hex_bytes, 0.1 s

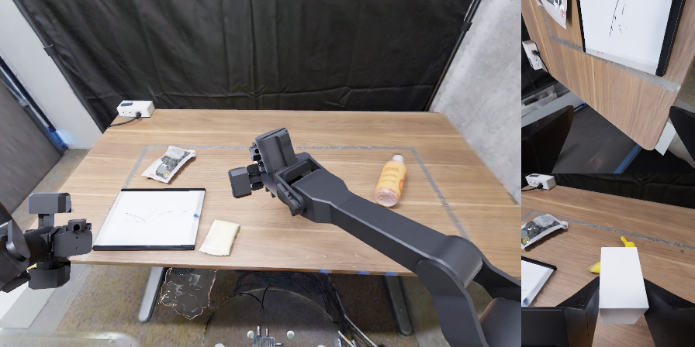R 4 434 421, -26 55 80, 95 0 31, 28. L -443 494 284, -24 70 67, -2 69 -73, 86. Camera 629, -1 73 68, 100 1 0

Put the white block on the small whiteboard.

7D782C8127E97FD808FFF800800800800800800004
